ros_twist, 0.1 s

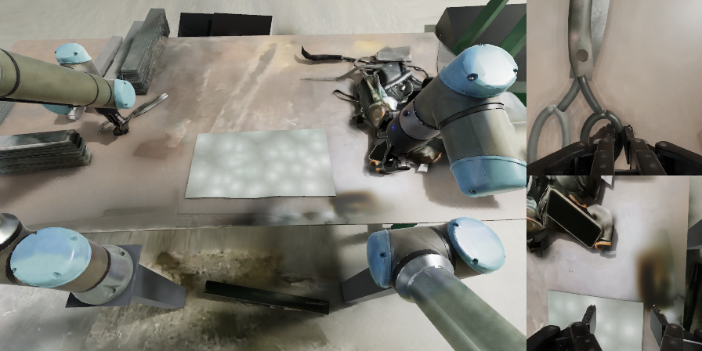R 226 -294 231, 26 -1 -97, -97 1 -26, 60. L 518 520 17, 0 0 -100, -59 -81 -1, 13. Camera -139 6 745, 52 -1 -86, -3 -100 0

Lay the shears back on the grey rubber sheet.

right_twist: {linear: {x: 0.000, y: 0.000, z: 0.000}, angular: {x: 0.00, y: 0.00, z: 0.00}}
right_gripper: {position: 0.060}
left_twist: {linear: {x: 0.000, y: 0.000, z: -0.005}, angular: {x: 0.01, y: 0.03, z: -0.01}}
left_gripper: {position: 0.000}
